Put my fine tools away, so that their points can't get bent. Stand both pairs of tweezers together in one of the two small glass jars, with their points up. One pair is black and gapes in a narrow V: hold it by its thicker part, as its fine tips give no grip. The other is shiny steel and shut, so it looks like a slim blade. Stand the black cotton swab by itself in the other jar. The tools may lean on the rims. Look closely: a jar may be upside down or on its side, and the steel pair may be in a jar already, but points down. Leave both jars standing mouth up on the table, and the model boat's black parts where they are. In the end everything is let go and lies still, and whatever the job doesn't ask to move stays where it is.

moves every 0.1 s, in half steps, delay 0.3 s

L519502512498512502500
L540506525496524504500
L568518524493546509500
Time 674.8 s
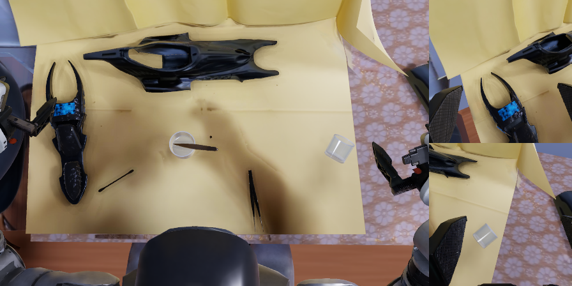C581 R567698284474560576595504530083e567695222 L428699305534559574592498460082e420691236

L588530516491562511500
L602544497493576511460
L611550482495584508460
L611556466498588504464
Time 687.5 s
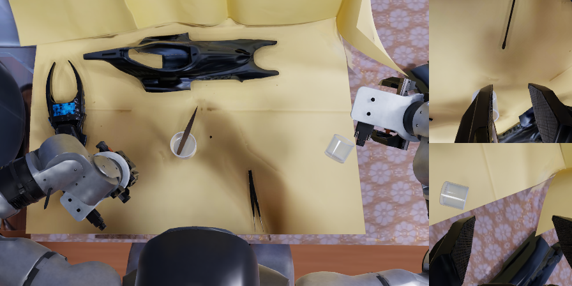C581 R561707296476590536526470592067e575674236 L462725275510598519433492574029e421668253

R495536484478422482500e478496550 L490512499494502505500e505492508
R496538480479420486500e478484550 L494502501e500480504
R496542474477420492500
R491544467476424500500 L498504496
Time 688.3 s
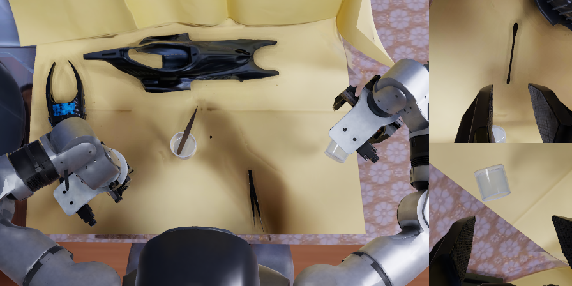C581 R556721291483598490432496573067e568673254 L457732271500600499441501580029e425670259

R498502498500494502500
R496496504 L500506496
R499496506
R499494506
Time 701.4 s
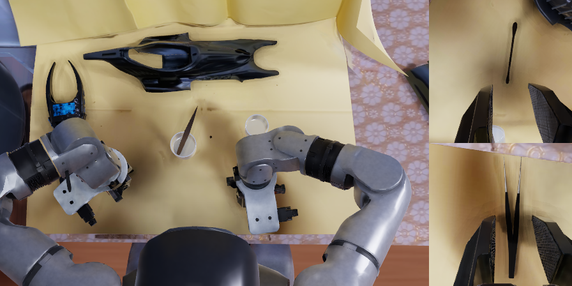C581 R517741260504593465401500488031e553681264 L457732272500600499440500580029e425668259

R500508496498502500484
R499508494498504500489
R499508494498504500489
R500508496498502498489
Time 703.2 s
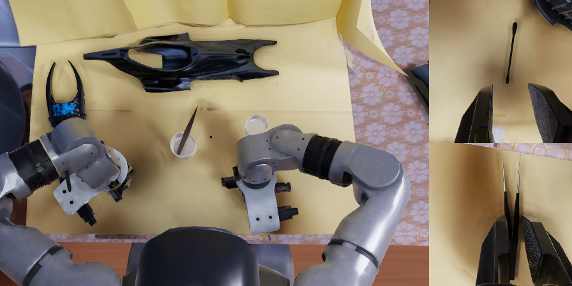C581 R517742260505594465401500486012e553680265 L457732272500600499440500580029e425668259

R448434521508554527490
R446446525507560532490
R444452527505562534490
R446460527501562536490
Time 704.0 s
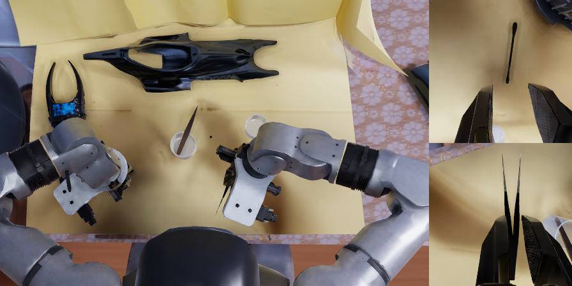C581 R504722267463591480412473540012e562671260 L457732272500600499440500580029e425668259

R453474532488556541490
R455476532486554543490
R455476532484552546490
R455478532482548548490
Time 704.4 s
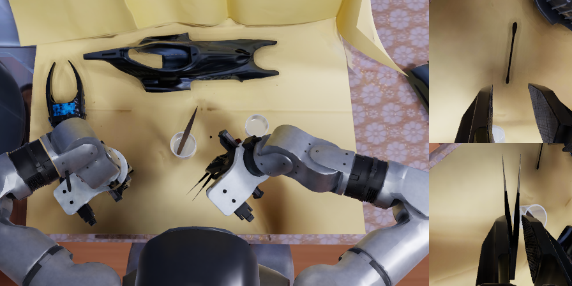C581 R496718271441580492437460566012e565673257 L457732272500600499440500580029e425668259

R457480534480546550490
R459482536478544550490e490562475
R461482534476542552490e483568471
R463484535477538554490
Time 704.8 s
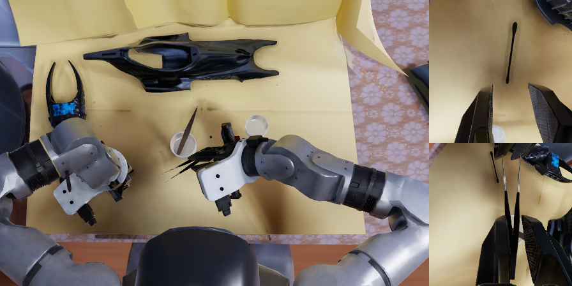C581 R487715276419559508477457588012e565680254 L457732272500600499440500580029e425668259

R467486537477534556490
R473492531479528554490
R478496526480524548490
R486504519487516535490
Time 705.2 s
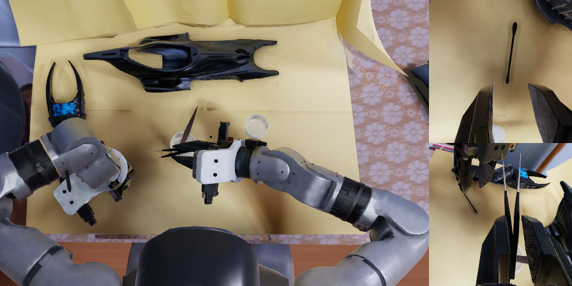C581 R480714281408534522512472595012e562692249 L457732272500600499440500580029e425668259

R491512515492510523490
R497508508497504512490
hold
R498496496
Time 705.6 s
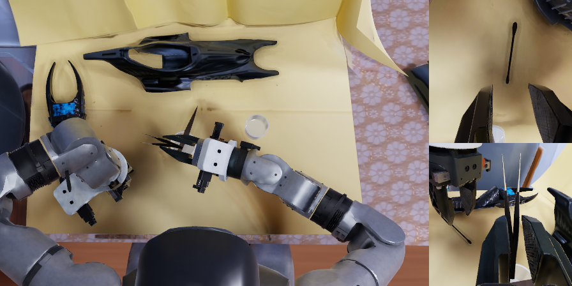C581 R476715285406513532530489595012e557700244 L457732272500600499440500580029e425668259

R495496494
R495496494
R496496496
R496496496
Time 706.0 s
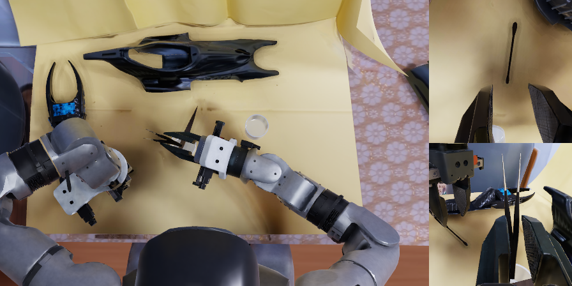C581 R476716286406511533532490594012e556701243 L457732272500600499440500580029e425668259

R495496494
R495494494
R495494494
R495494494
R495494494
R495494494
R499504492
R501514492
R507530493
R509540493
R510542495
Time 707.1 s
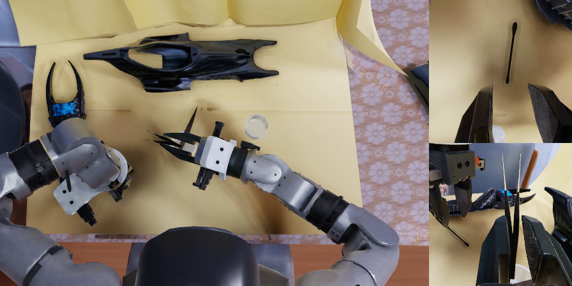C581 R476716285406510533532491594012e555702243 L457732272500600499440500580029e425668259

R508540495
R506532495
R505526493
R501516494500498500519
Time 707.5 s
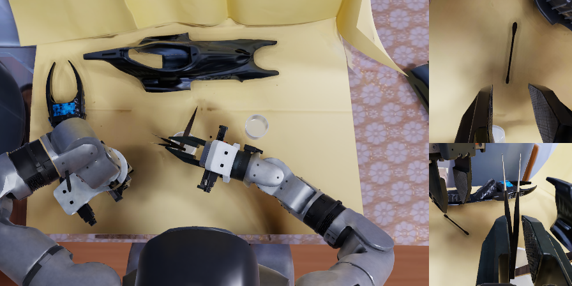C581 R478722285406509533533491594012e554704241 L457732272500600499440500580029e425668259

R499510494500498500519
R497506494500498500514
R497504494
R497504494
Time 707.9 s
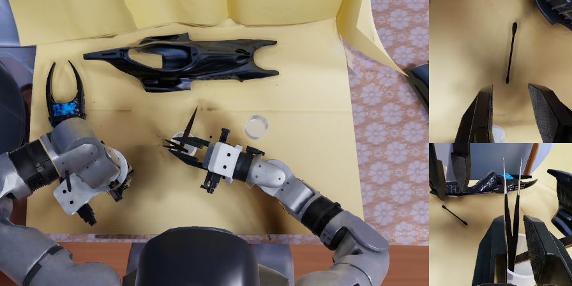C581 R479726285406509533533491594022e553705241 L457732272500600499440500580029e425668259

R497504494
R497504494
R497504494
R497504494
R498502496
R498502496
R498502496
R500502496
R498502496
R498502496
hold
R498502496
R498502496
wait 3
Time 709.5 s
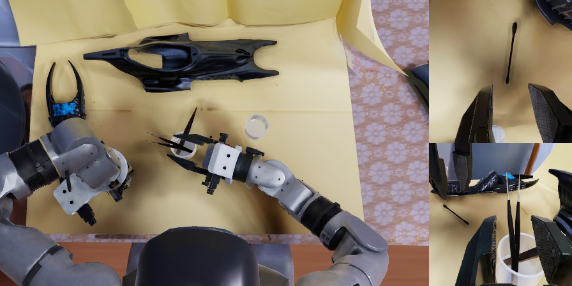C581 R479726284406509533532491594029e553704240 L457732272500600499440500580029e425668259

R515488493
R531476487
R559456481
R577440483
R601438489496510502500 L498516502
R614438498494516503500 L496532504500504500500e505508506
R625448511492526501500 L497540506e507512507
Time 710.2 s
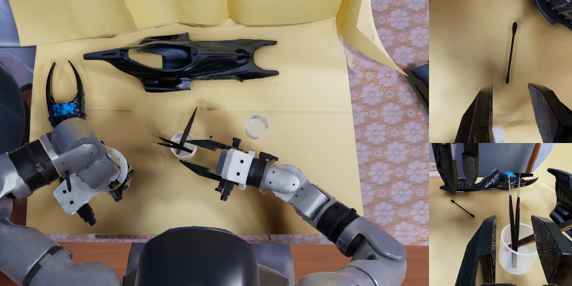C581 R484724282406511532531490595029e558702238 L457732272500600499440500580029e425668259

R630458523492532501500e540434448 L497542506
R635470532492538501500e526444454 L498538504
R640476542492540499500 L500532504
R638484544493540495500 L500522504
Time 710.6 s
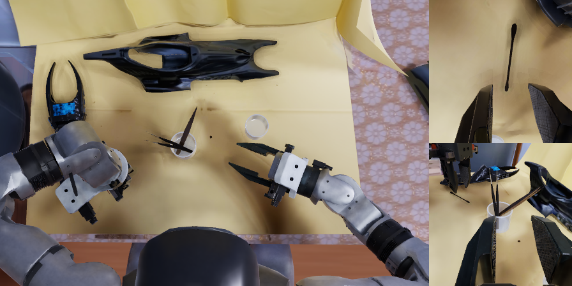C581 R505717279409516539538494592029e571689230 L457736272500600499441501581029e425669259

R632490541494538497500 L500516502
R609494531496532496500 L500512500
R592494524498524496500 L500512500
R558492515500514496500 L502510500500502502471
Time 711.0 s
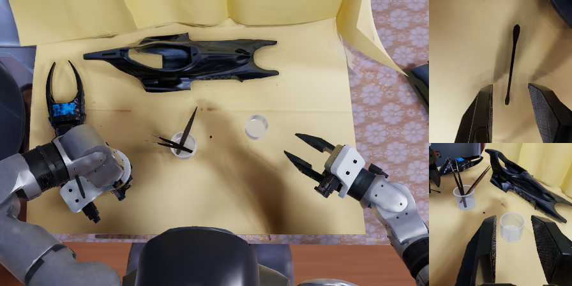C581 R531715284421522558559501581029e575679223 L457742273500600499441500581029e426673260

R533492511502508498500e499502492 L502510498500502502471
R500500500500500500500 L500500500500500500484
R500500500
L502500496
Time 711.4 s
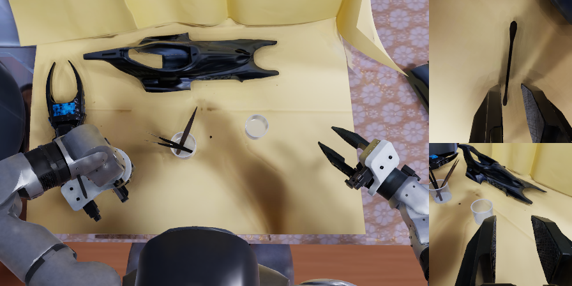C581 R543715287429524566568503573029e576676222 L456743274499600501442499581010e427673260

R508496503
R510498503
R510498503
R510498505 L500480498
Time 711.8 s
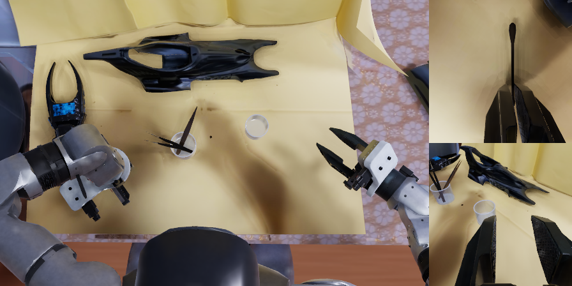C581 R542715286428524565567504574029e576678221 L456743274499600501441499581003e426673260

R510498505 L500460496
R510498505 L510428497
R510498505 L518410498
R510498505 L542402502498502498498
R508498503 L559402507498500498498
R508498503 L580418515507492491498
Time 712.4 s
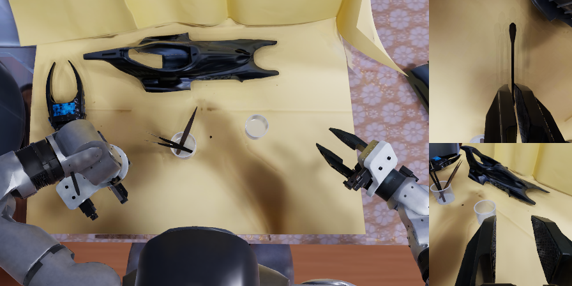C581 R542715286428524565567504574029e576677221 L457734275499600502441498581003e426668260

R508498503 L590432522517484484498
R508498503 L605452531528478475498
R508498503 L612462538536476471498
R508498503 L616474546541474464498
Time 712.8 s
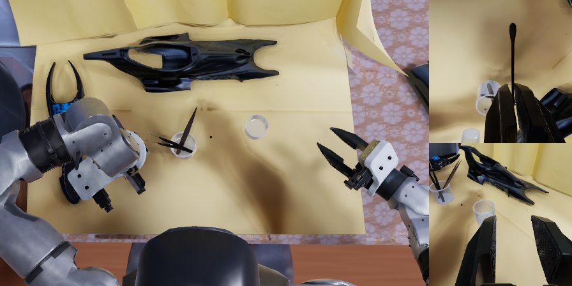C581 R542715286428524565568503574029e576677221 L468717279502600509441494580003e432658265

R506498501 L621478554545474462498
L624486557548476458498
L622490562550476455498
L616496562552476451498
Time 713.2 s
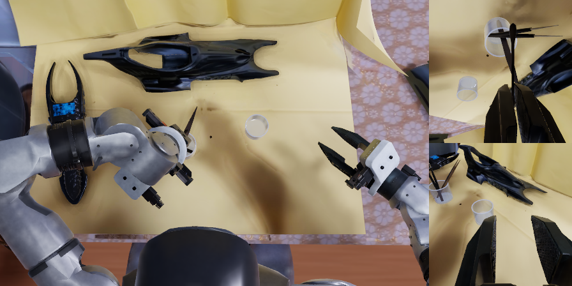C581 R543715287428524565568503574029e576677221 L487712285516594530429490570003e438657269

L612500562552476451498
L591512556548478454498
L577516549544482458498
L547520536532490473498
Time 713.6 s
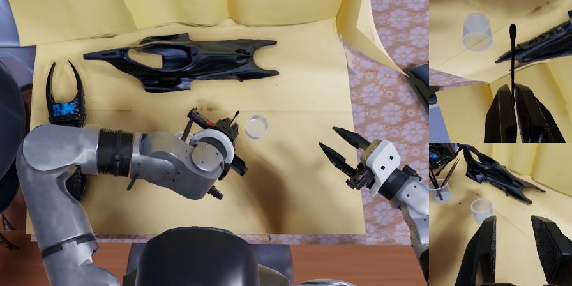C581 R543715286428525565568502573029e576677221 L506714292531579552420492560003e447667274

L530518523521496486498
L513508515512500495498
L511498507506500495498
L508492501
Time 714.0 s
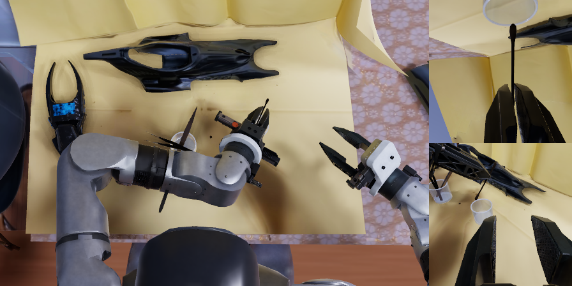C581 R543715287429525565568503573029e576677221 L520720299539556572412499548003e456683273

L508492499
L508490499
L508490499
L508490499
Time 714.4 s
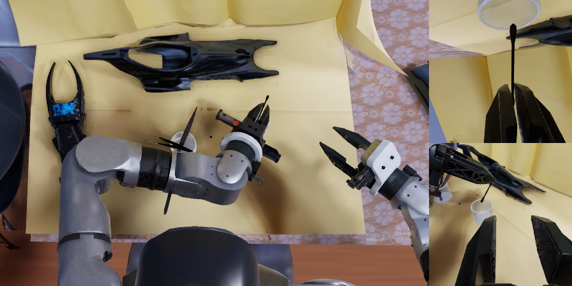C581 R543715287429525565568502573029e576677221 L521722301539554574412499547003e457684272

L510490499
L510490499
L508492499
L506492501
L506492501
L506492501
L504500500
L504510498
L503522494
L503530492
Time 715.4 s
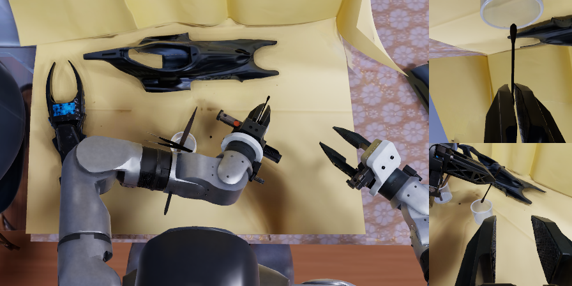C581 R543715287429525565568502573029e576677221 L521722301540554574412499547003e457684272

L501530492
L501528492
L501520494
L503514494
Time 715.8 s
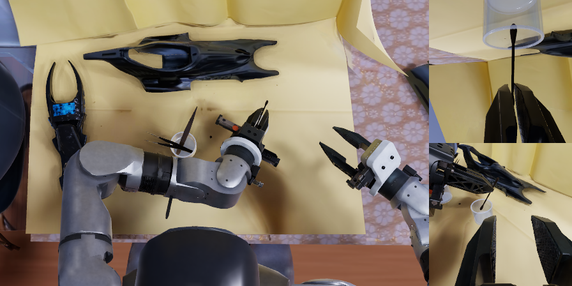C581 R543715287429525565568502573029e576677221 L521726299539554574412500547003e457687271

L504504498504502500528
L506500497502504500528
L506498497502502500519
L504496498
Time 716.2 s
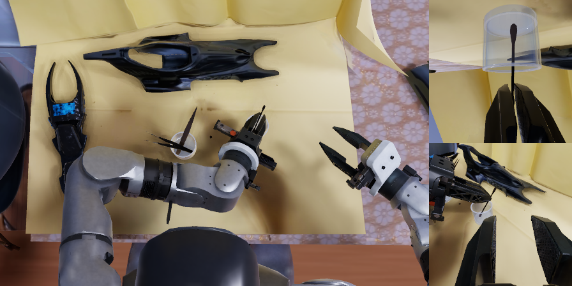C581 R543715287429525565568502573029e576677221 L520730298539554575412500547003e457690269

L504496500e505492506
L504496498
L504498498
L504498498
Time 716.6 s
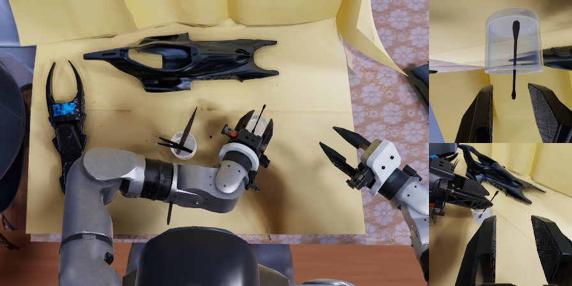C581 R543715287429525565568502573029e576677221 L520731298540553575412499547029e457691269

L506496497
L506496497
L504496500
L506496499
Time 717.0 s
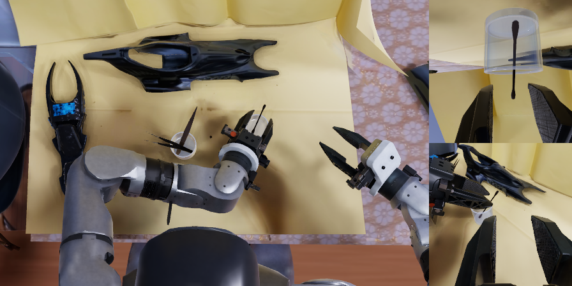C581 R543715287429525565568502573029e576677221 L520731298540553575412499547029e458690269

L506496497
L504496500
L504496500
L501476492
L497458486
L482428477
L469410473
L445400465488504503500
L426402460479504508500
L402424462469504513500
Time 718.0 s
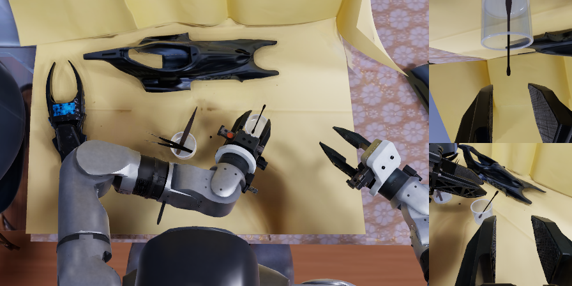C581 R543715287429525565568502573029e576677221 L517723297539553575412499547029e454685271

L392446461463506515500
L381470468461508517500
L381484470459510518500
L385500476461508515500
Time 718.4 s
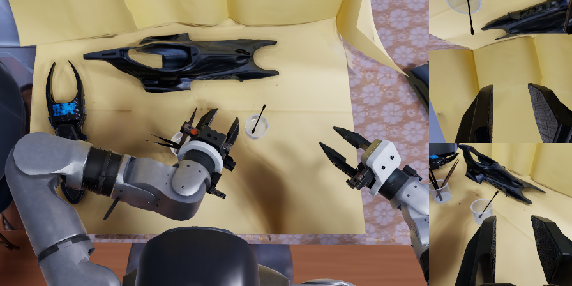C581 R543715287429525565568502573029e576677221 L501706294534562570411498545029e440669270

L388508480463506515500
L408510486471506513500
L425508491479504510500
L459506496488504505500
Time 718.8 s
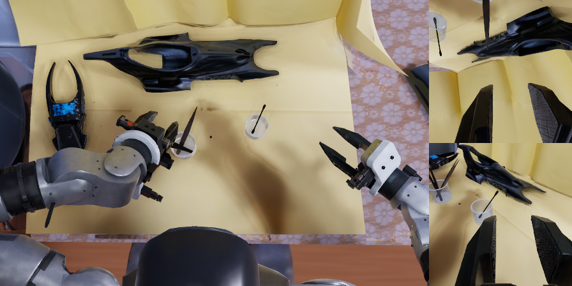C581 R543715287429525565568502573029e576677221 L481702291529577557411498546029e423656255

L480502500
L496498502
L496498502
L496498504
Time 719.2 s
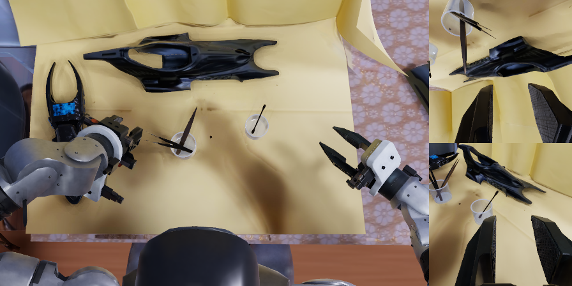C581 R543715287429525565568502573029e576677221 L467704289525586545413500549029e419654246

L498498504
L498498502
L498498502
L498498502
L498498502
L498498502
L498498502
L498498502
L498498502
L498498502
L498500502
hold
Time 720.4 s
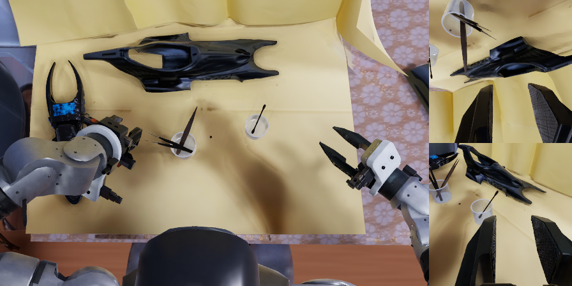C581 R543715287429525565568502573029e576677221 L467704289525586545413500549029e419654246

hold
hold
hold
hold
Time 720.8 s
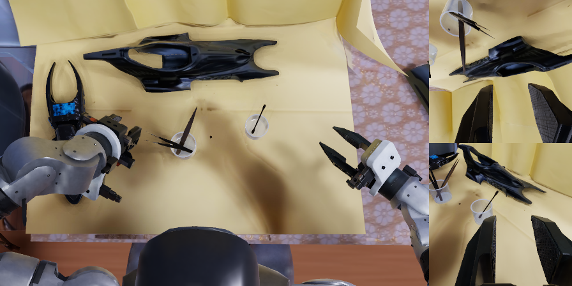C581 R543715287429525565568502573029e576677221 L466704290525586545413500549029e419654246

hold
hold
hold
hold
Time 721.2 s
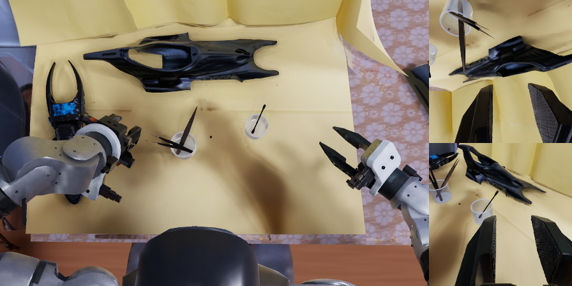C581 R543715287429525565568502573029e576677221 L466704290525586545413500549029e419654246

done
